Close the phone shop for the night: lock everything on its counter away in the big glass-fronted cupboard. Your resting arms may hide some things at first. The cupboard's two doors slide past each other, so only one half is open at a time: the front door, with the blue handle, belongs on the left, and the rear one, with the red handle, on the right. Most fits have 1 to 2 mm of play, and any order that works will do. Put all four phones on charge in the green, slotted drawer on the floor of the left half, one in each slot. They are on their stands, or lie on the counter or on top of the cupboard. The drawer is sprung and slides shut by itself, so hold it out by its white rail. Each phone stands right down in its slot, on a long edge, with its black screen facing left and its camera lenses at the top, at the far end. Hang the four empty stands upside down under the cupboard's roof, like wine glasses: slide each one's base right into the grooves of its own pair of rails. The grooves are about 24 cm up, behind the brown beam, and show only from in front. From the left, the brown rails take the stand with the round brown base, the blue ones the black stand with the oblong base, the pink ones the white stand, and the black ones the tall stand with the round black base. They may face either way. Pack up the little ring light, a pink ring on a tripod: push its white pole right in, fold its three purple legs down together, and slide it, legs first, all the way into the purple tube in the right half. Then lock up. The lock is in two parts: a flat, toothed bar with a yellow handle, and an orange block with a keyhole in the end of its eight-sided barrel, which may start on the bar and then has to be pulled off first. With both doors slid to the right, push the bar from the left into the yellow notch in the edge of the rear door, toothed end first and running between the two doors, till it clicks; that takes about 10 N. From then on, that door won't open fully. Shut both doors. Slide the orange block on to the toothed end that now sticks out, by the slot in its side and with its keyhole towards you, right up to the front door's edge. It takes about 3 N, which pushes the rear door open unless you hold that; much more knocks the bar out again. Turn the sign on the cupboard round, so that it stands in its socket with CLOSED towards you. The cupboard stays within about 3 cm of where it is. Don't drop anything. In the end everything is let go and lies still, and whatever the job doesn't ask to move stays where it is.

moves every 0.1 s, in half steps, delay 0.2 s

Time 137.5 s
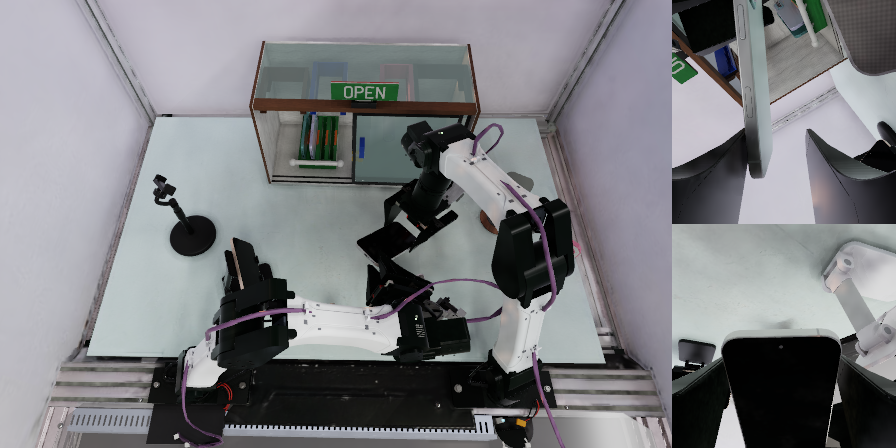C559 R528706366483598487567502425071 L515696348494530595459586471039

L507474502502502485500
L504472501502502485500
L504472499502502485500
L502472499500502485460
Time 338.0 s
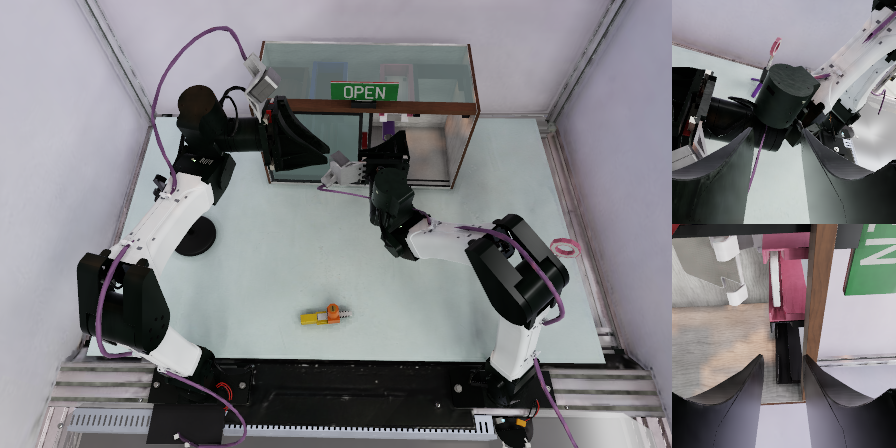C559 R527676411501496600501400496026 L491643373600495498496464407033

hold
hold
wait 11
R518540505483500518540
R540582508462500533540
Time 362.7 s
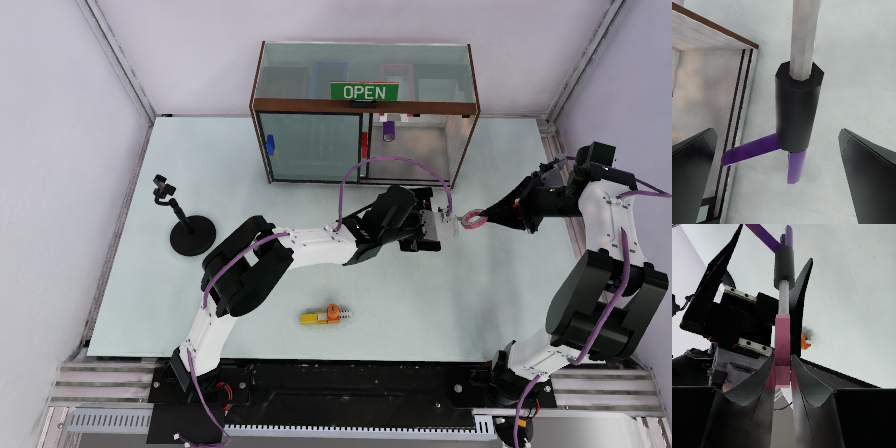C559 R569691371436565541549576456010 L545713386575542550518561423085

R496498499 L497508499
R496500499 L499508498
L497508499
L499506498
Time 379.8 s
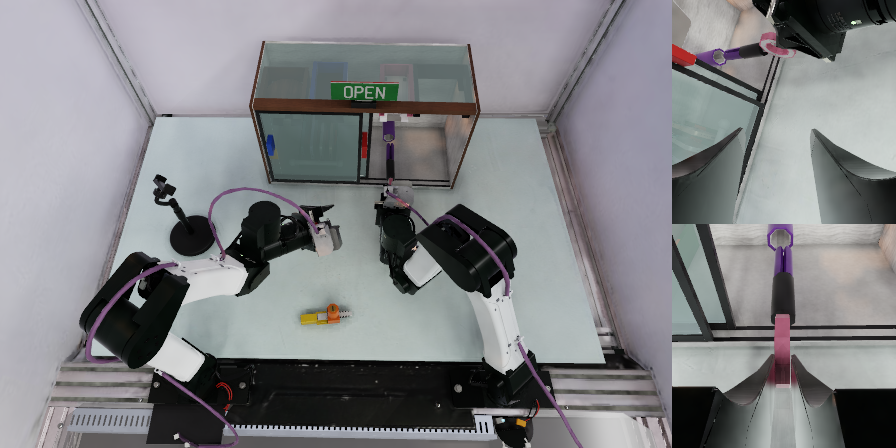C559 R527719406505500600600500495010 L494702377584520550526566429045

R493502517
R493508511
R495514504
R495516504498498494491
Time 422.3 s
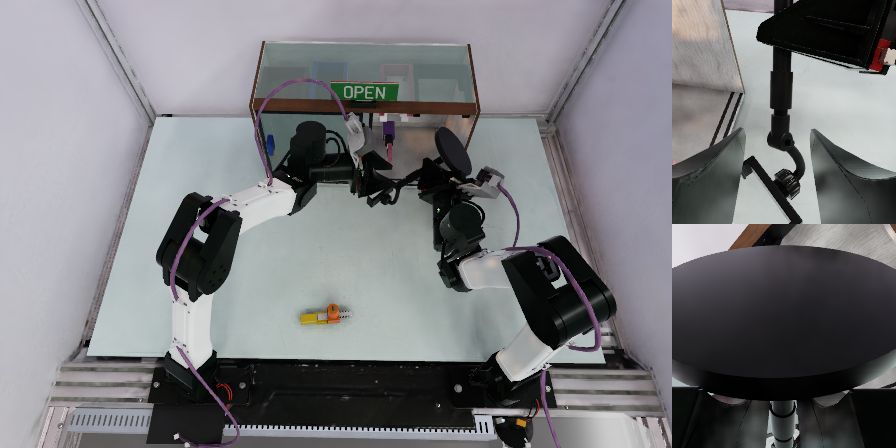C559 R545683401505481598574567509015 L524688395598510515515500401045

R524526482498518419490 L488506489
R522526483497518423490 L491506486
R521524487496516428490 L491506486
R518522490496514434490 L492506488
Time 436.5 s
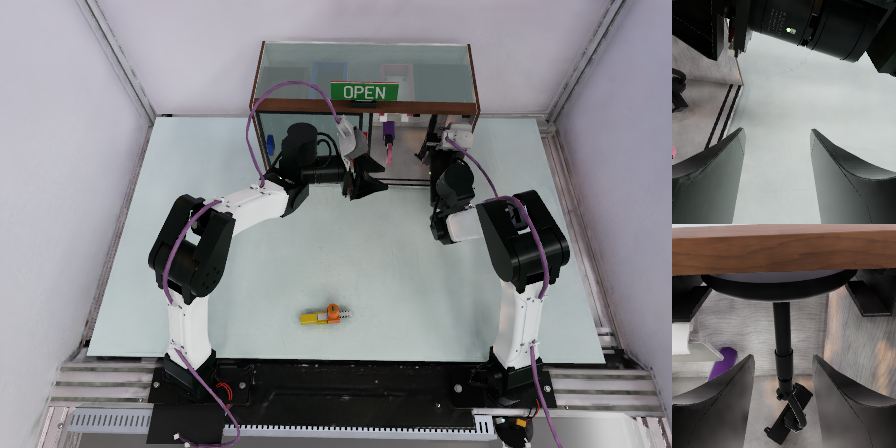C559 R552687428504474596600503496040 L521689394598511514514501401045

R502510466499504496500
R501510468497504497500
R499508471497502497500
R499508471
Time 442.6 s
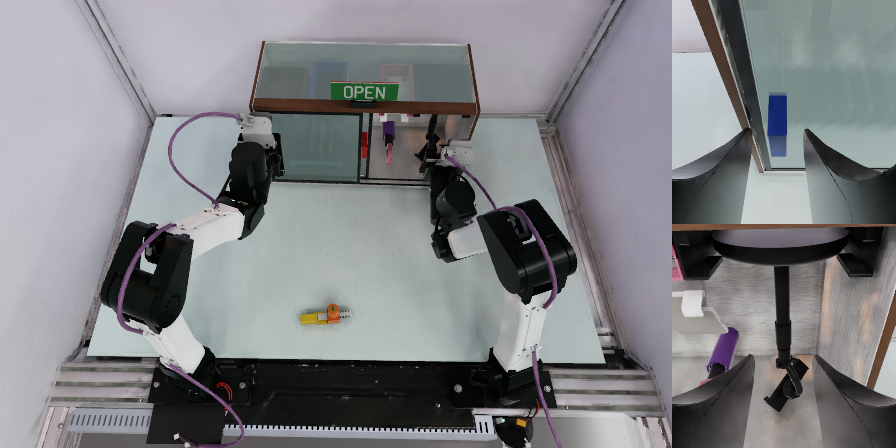C559 R552689419504476597600501496040 L455692420503517599600499497036

L500514515
L502512508
L503510501
L501508497496502501464
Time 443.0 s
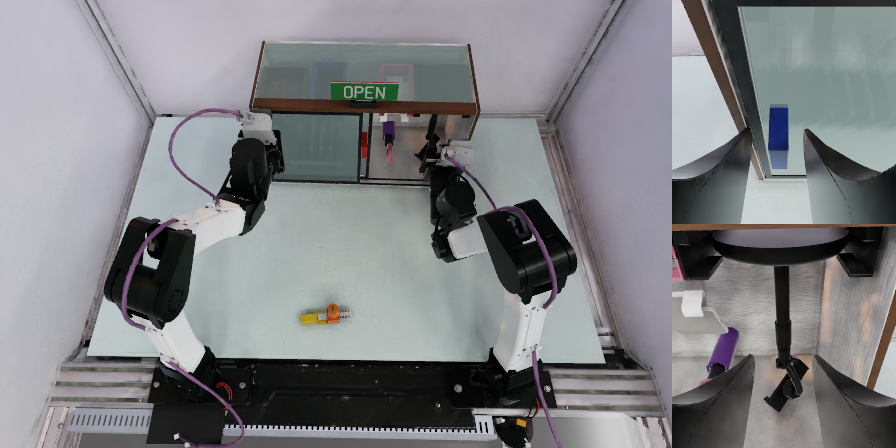C559 R552689419504476597600501496040 L455692422503517599600499498036

L501508497496502501464
L501508497496502501477
L501508497496502501488
L499508498496500501488
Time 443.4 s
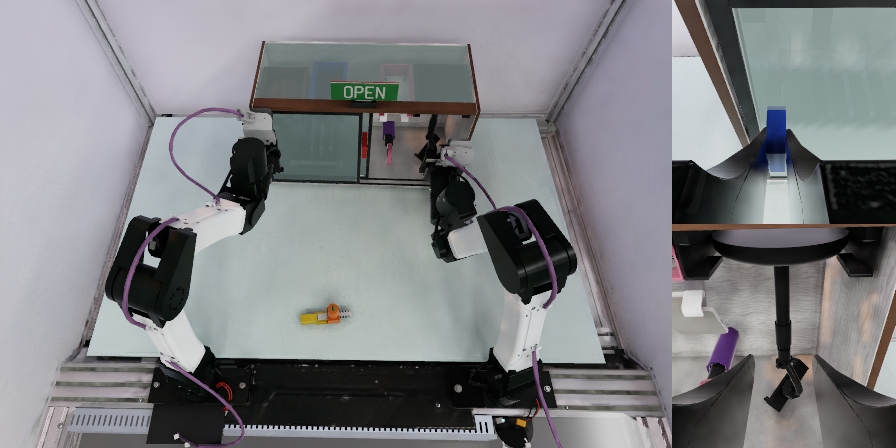C559 R552689419504476597600501496040 L455692422503517598600499497012

L499508498496500501488
L499508498
L499506498
L499506498
L499508498
L499508498
L499506498
L499506498
L499506498
R494534495479500507511 L499508498
R488566489458502513510 L499506498
R481580474445502519507 L499506498
R480580462442502522500 L499508498
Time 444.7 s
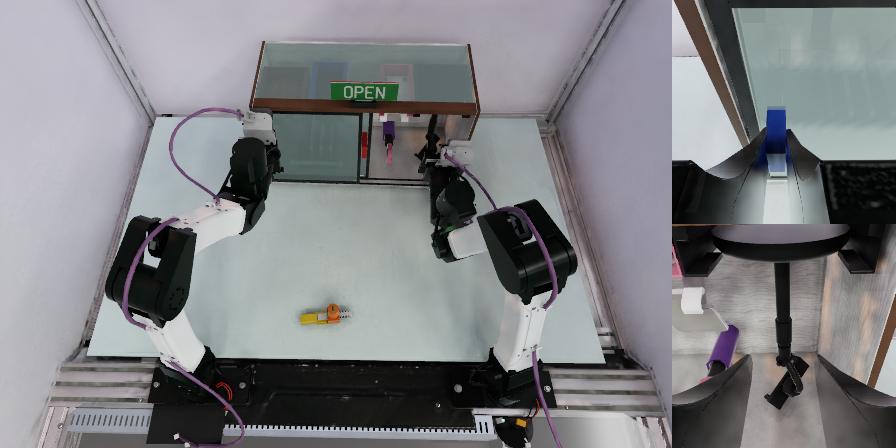C559 R551691419504479598600502496046 L455692422503517598600499497012

R484582450442504522500 L524508497
R492586440440508521500 L547506496
R499590429439510519500 L586506494
R502588420440514517500 L616506495498500501490
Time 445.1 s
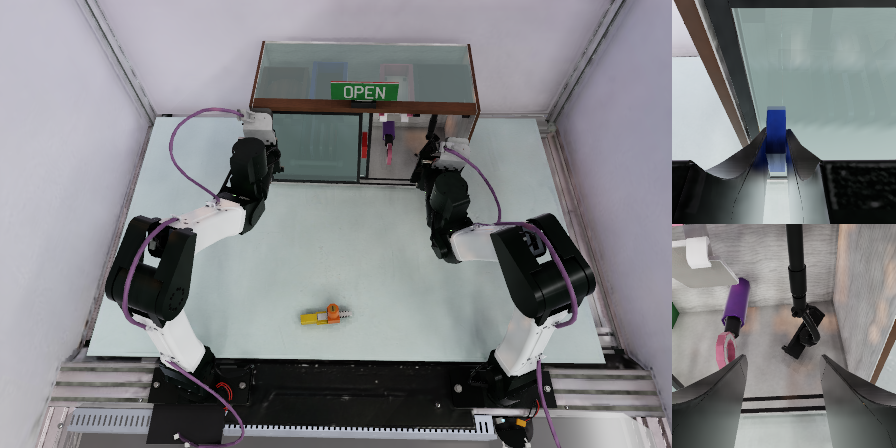C559 R548697414505503600599511495050 L455692422503517598600499497012

R511584408442516514500 L632506494
R517580400443520512500 L632506494
R527576391444522509500 L627506496
R534572387445524507500 L624506495
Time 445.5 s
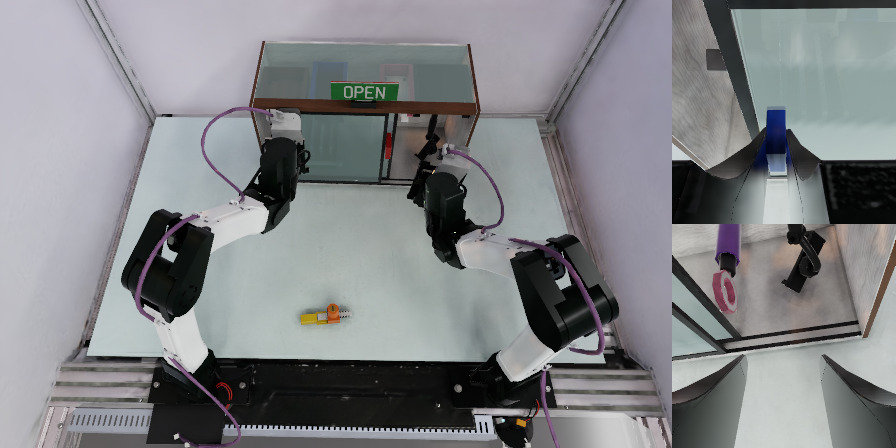C559 R546704403506527596598518488050 L471692422504518598600499496012

R530554401456520506500 L624506495
R524536415466516504500 L622506495
R518528444477512501500 L604506497
R516524466485510498500 L585506498
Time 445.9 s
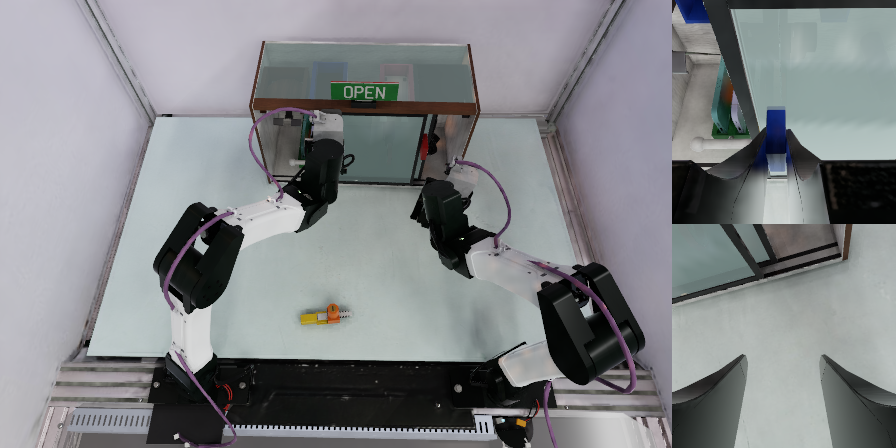C559 R548709389510547588595520478050 L492692421504518598600499496012

R515526483489508497500 L556506497
R513524489492506496500 L541506496
R510518493494506495500 L528506495
R511516495496506495500 L528506495
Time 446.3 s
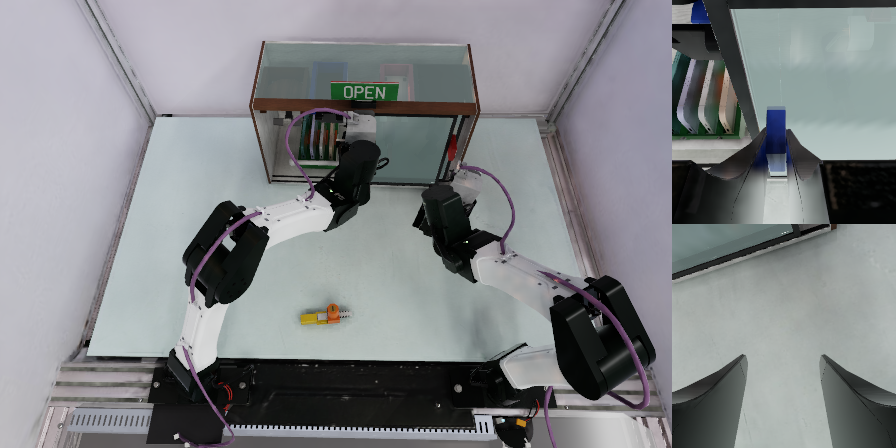C559 R549710384511552584595520475050 L506692420504518598600499496012

R508512498497504497500 L530508497
R506510498 L532508496
R504510499 L527506498
R502508499 L523506501
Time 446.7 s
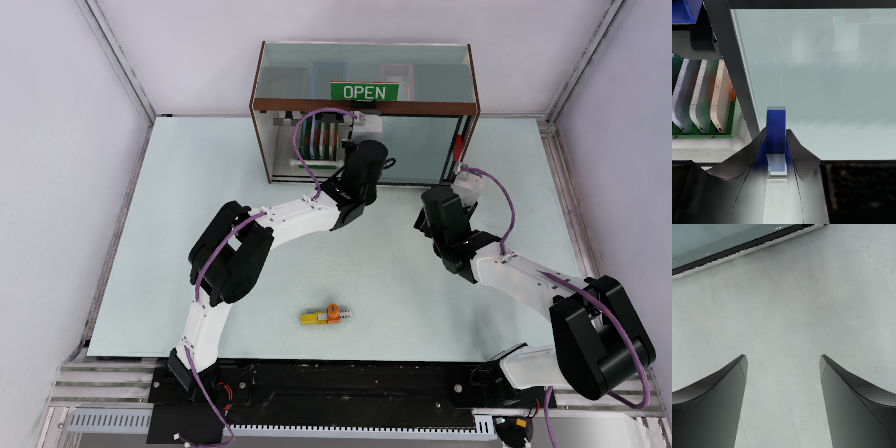C559 R550711383513553584594519473050 L508692420502518598600500498012

R502506499 L523506501
L523506501502506499490
L523506501502506499490
L523506501502506499490
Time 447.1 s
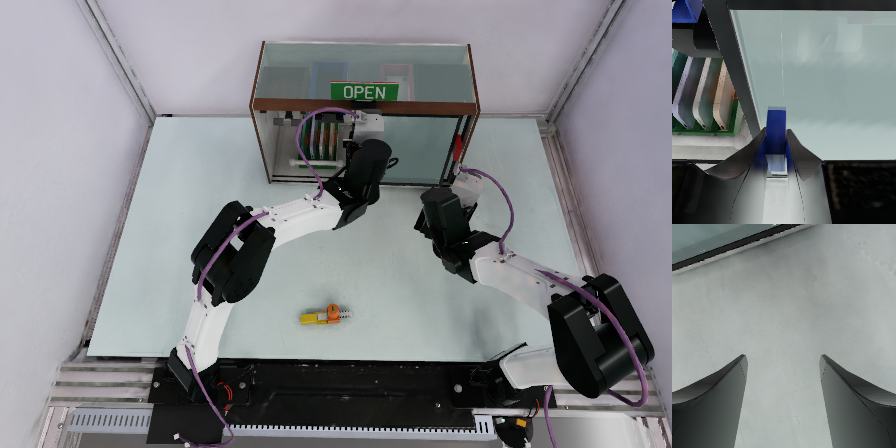C559 R550712383514554583594518472050 L508692420500519598600500500012

L523506501502506499490
L523506501502506499490
L523506501502506499524
L523506501502506499524
L523506499502506499522
L515504495
L510498493
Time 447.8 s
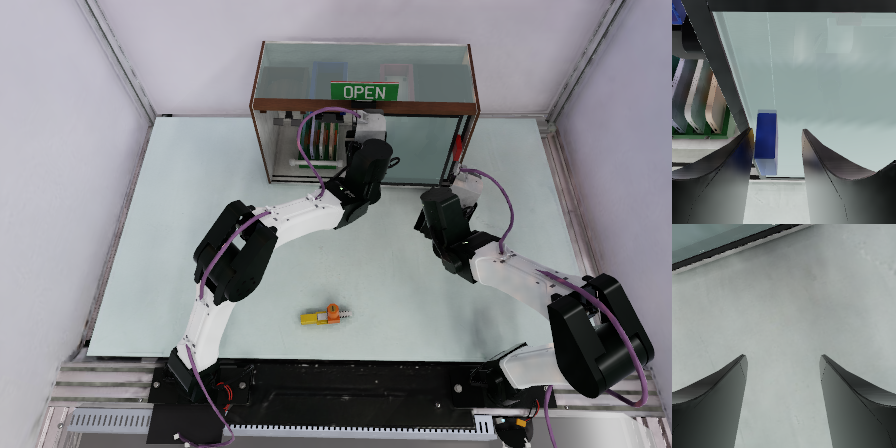C559 R550712383514554583594518472050 L510693421502518598600499498034

L508498493
L506500494
hold
hold
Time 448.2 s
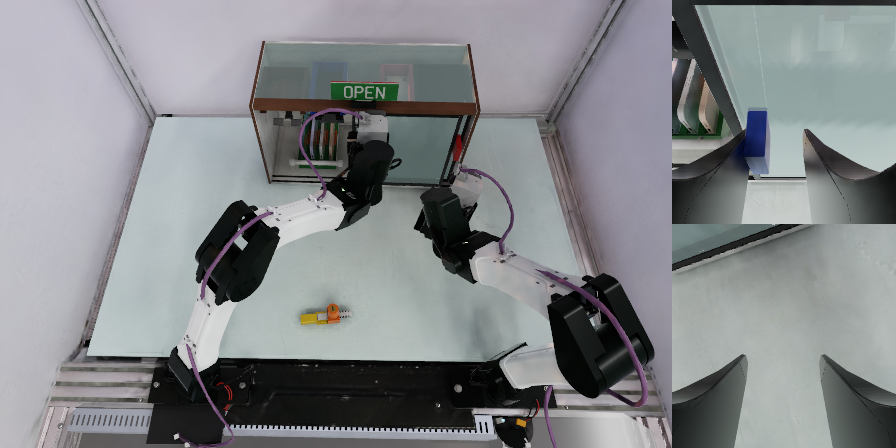C559 R550712383514554583594518472050 L511693421503518598600499497035

L484492482501498497500
L466482467505494494500
L481478439503502484500
L496464415502510472500
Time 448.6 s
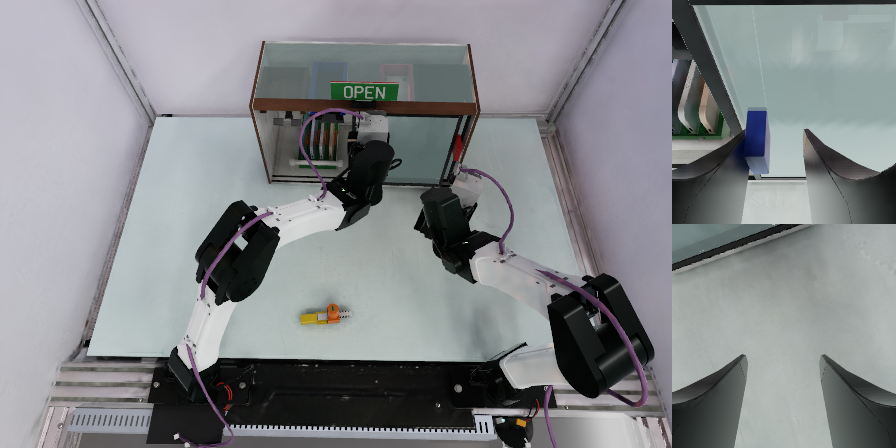C559 R550712383514554583594518472050 L511694420503518598600499497035

R455518478478494515500 L483446434503510449508
R413536456453488531500 L463448457500508433508
R373536437436484543500 L438468484494504420506
R348522430430486549500 L423490501490502413500
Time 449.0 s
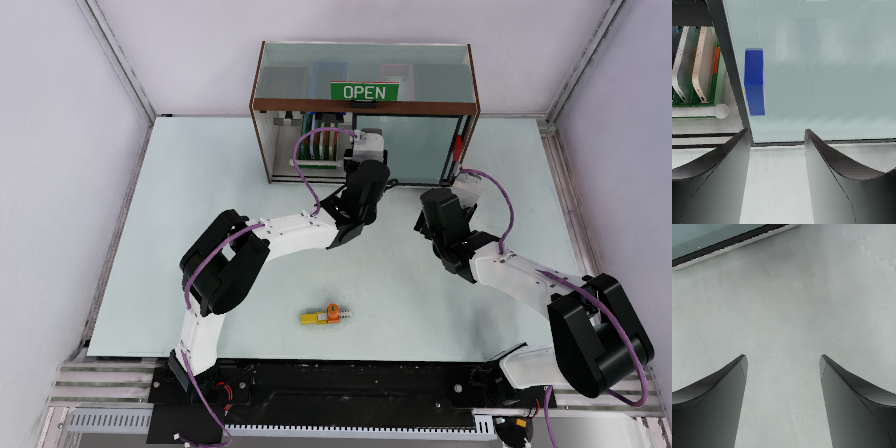C559 R549714382513558581594519472050 L511694409511519598599491491040

R353510412425494547500 L416500501484502409500
R363504396419500542500 L420500494483504405500
R379496381413508536500 L424490480481508399500
R390486371409514531500 L425480469482508397500
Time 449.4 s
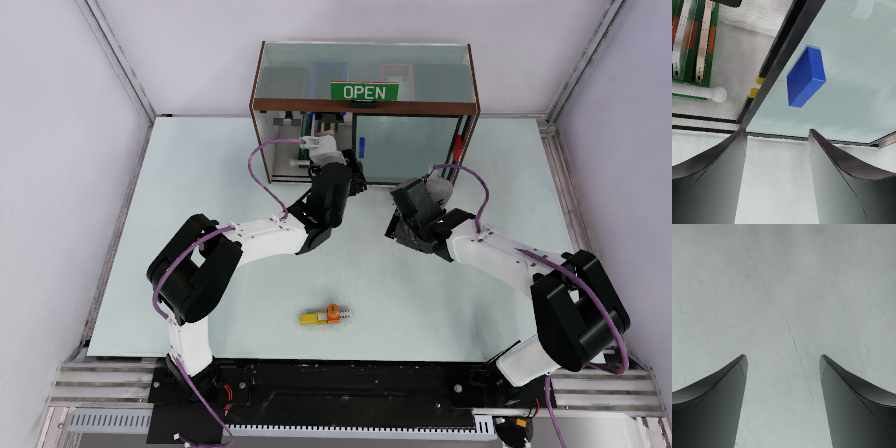C559 R528717374494580560591529471050 L500696408517520596590457493043

R403476365409518522500 L422478457480508395500
R410468360409522516500 L423478449478508396500
R421462363413524509500 L418496444476502411500
R432458368417526503500 L413512443475494428500
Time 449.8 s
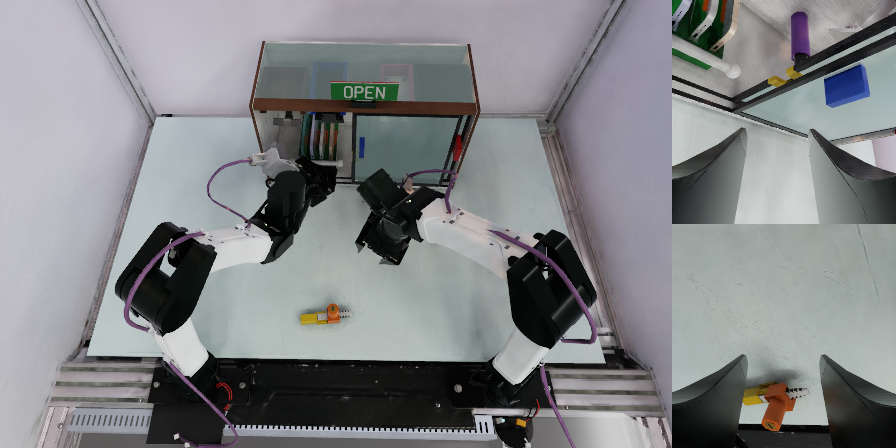C559 R511716360483595527586527457050 L486698404526521594563422499043

R441460386429524499500 L439508460483494453500
R446464402438522496500 L467496475490496469500
R451488430456516499500 L490484488498500480500
R453508452470512503500 L491484492500500487500
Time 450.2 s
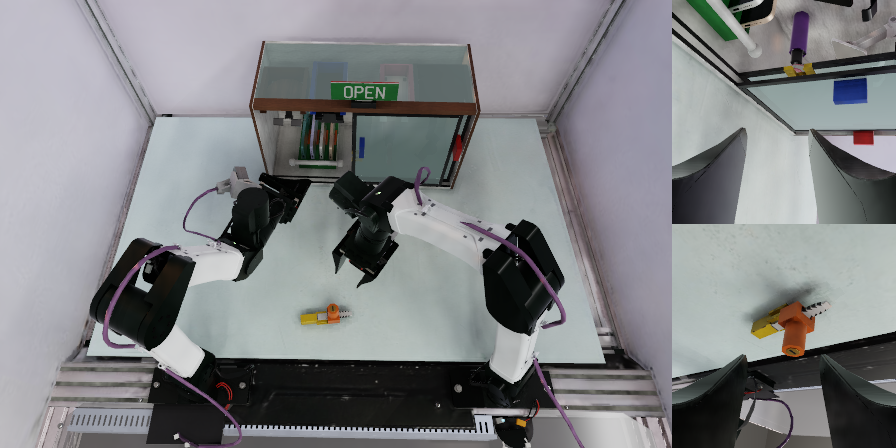C559 R500712345482598496581512442050 L475702398530523592537408511043

R477526461479508498500 L489488493501500491500
R496536466484506495500 L487490493502498493500
R504530472488504495500 L486492494501498496500
R503520476491502497500 L487496498
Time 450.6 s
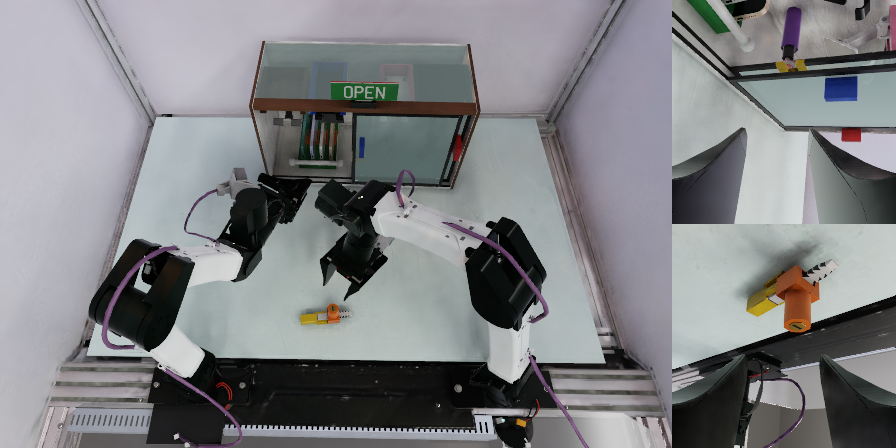C559 R494714339482597485578505437050 L475701397533522592532406511043

R498506486492502500500 L491498499
R494500487494500500500 L497504499
R496500487494500500500 L499508498
R498500486492500500500 L499508498
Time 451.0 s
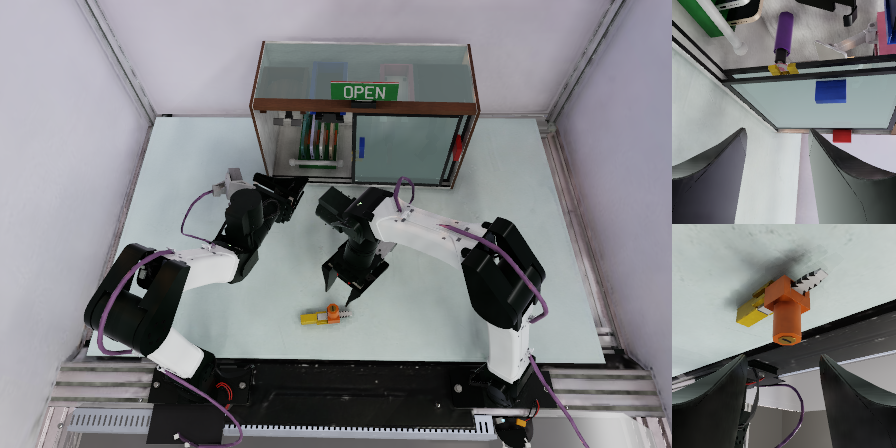C559 R495717337484597484577502436050 L474699397532520593530405510043

R498500486492500500500 L499508498
R499500490494500500500 L500508500
R501500491 L500506500
R503500495 L500506500
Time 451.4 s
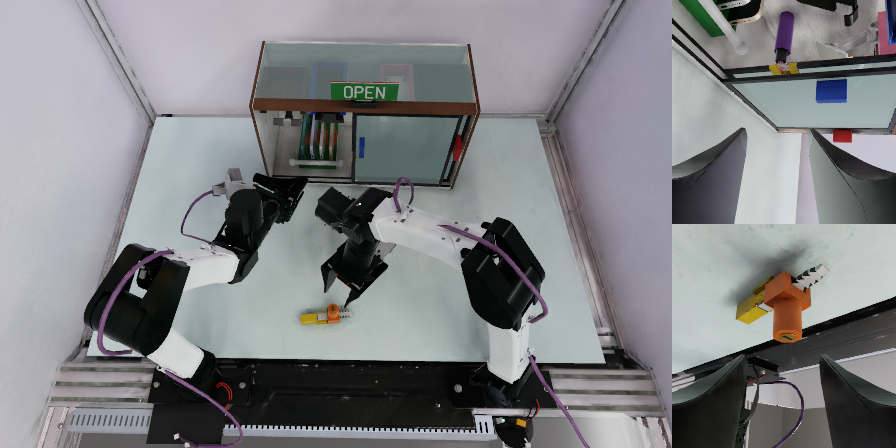C559 R495717337483597482577502436050 L474699397532520593530405510043

L500506500
L500506500
L500506500
L500504500
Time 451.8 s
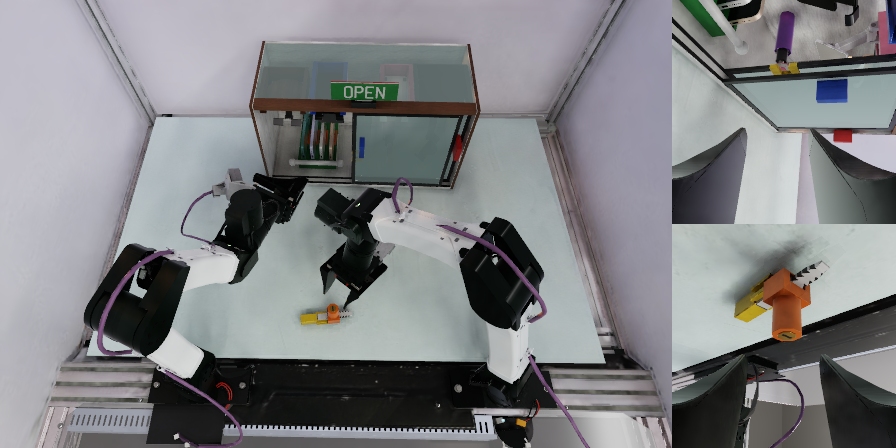C559 R494717336483597481577501436050 L474699397532520593530405510043

hold
hold
hold
hold
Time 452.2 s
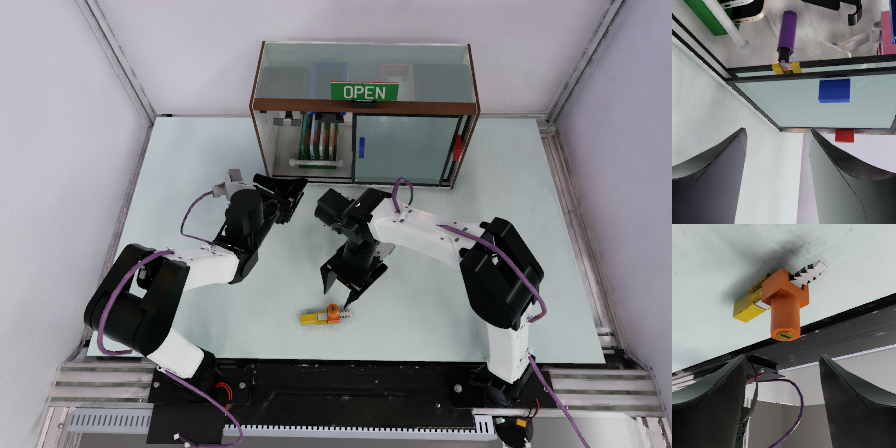C559 R495717336483597481577501436050 L474700396532521592530405511043

hold
R496506495
R495512489
R492520488
R490526488
R486528496
R485530500
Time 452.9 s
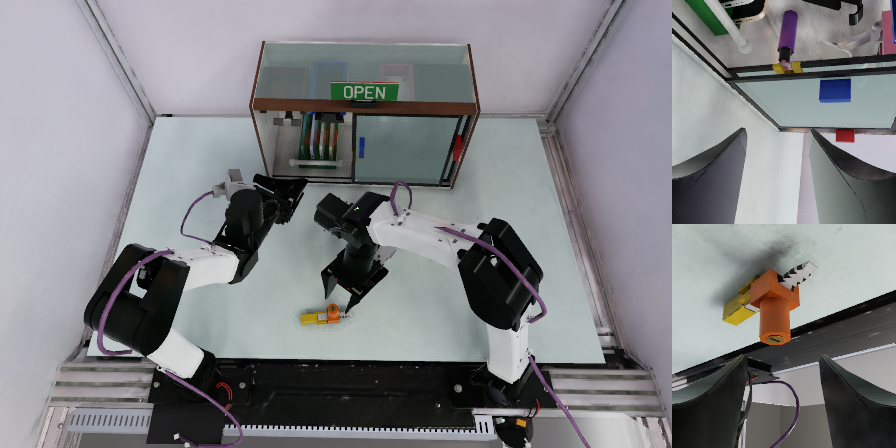C559 R495718333485597479577498437050 L474700396532521592530405511043

R487524504
R487522504
R485520505
R486522502
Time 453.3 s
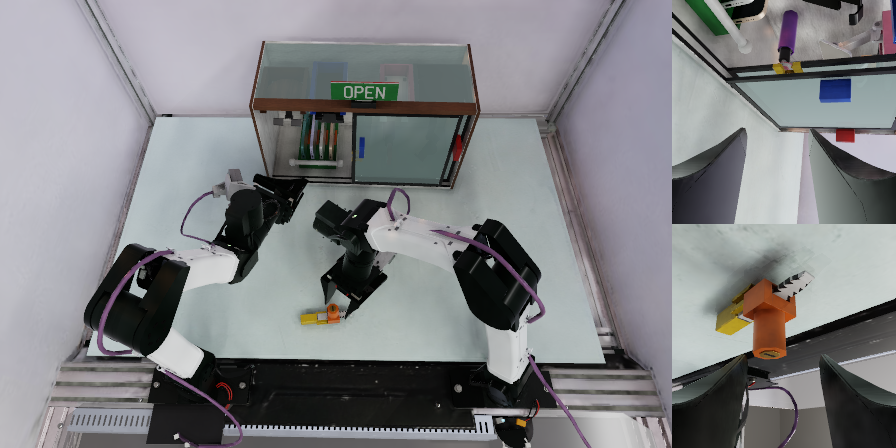C559 R495722332485597479577498437050 L474700396532521592531405511043

R486524502
R488524502
R486524502
R489518504
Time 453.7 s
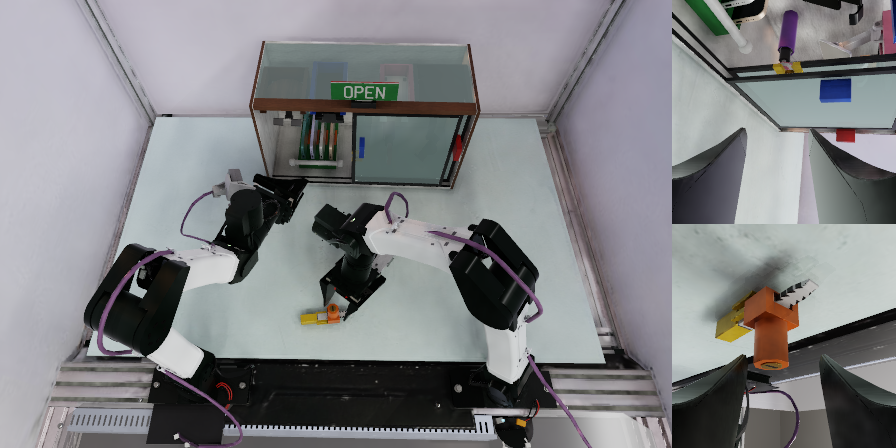C559 R494724332485597479577498437050 L474700396532521592531406511043

R489512504
R491508505
R491506505
R493506504501500502460
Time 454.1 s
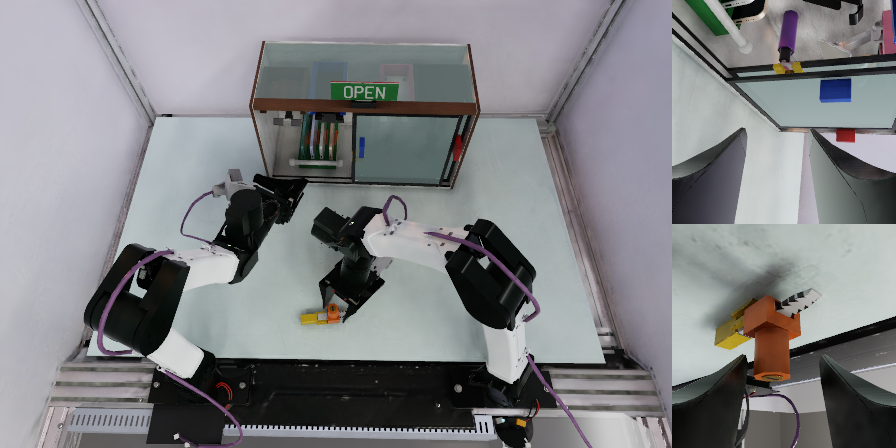C559 R494726332485597479577499436050 L474700396532521592531406511043

R493506504501500502460
R493506504501500502462
R496504501501500502477
R497504503500500500477
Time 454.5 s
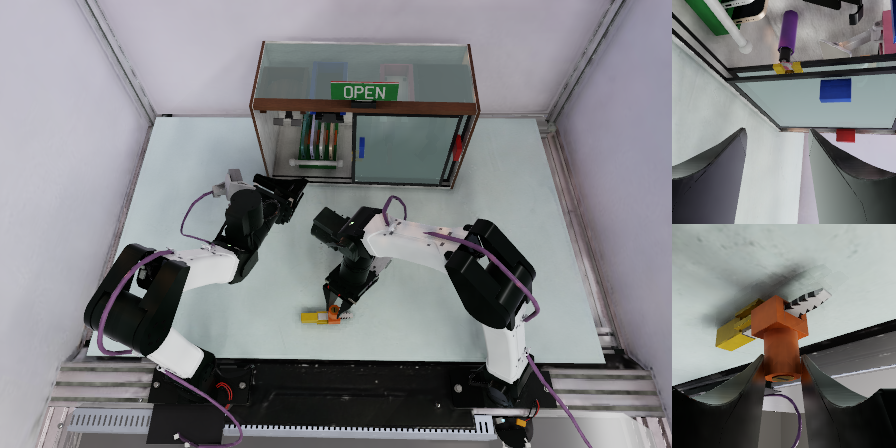C559 R493726332484597480577499436024 L474700396532521592531406511043

R496504501500500500477
R496504501
R496504501
R497504503
R497504503
R497504503
R497504503
R497504503
R497504503
R502490499 L513486489499498477500
R507476496499500496490 L527474479496498455500
R507456496 L537484465489500445500
R505438496 L543500455485502444500
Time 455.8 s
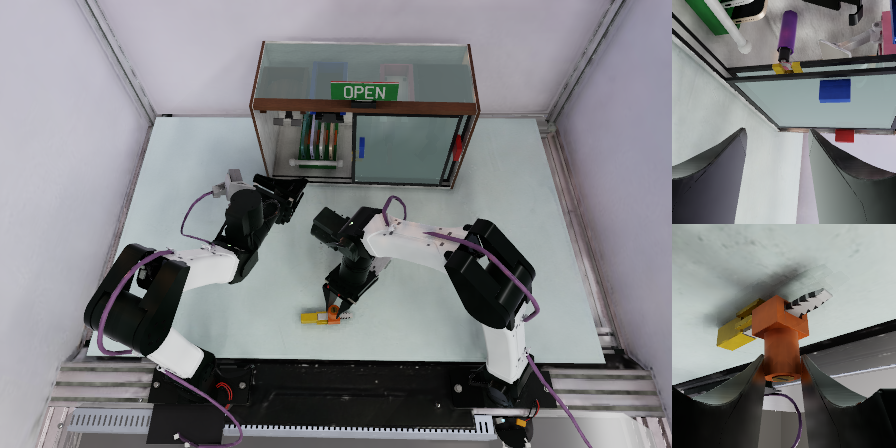C559 R493726332484597480577500436024 L474699396532521592528405512043

R504416501500500500490 L543504470486506456500
R504402505501502504490 L539496492491504465500
R513398534513502507490 L528512516491500478500
R523394560526502509490 L525522532492498488500
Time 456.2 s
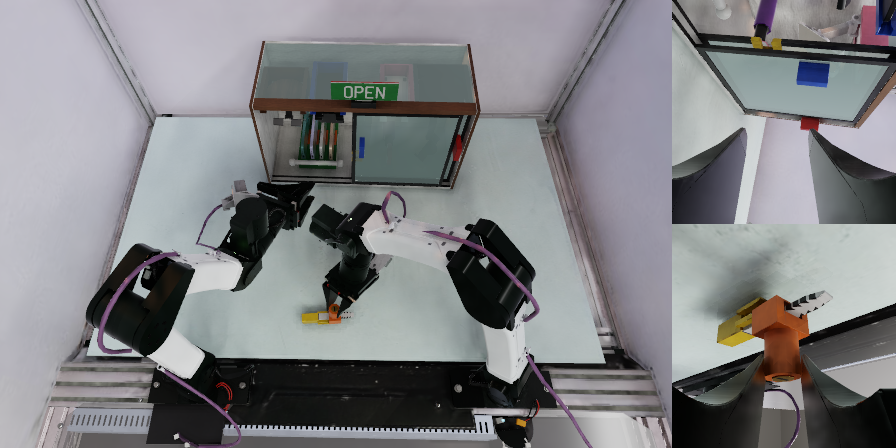C559 R493723332486597478577497436024 L479699393537519591508402517043

R537394612551504515490 L521510527496500493500
R547396657572506522490 L516496516500500494500
R559406683589504516490 L509482503504500492500
R561418695601504508490 L507482502504500492500
